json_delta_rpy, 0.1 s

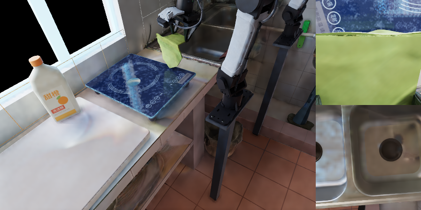R 271 -358 314, 47 1 -88, 0 -100 -1, 98. L 247 269 209, 15 11 -98, 98 -15 13, 65. Camera -201 847 542, 54 -50 -68, -75 -66 -12

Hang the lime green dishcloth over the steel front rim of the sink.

{"left": {"position": {"x": -0.3, "y": 0.1, "z": -0.9}, "grip": 0.26}}
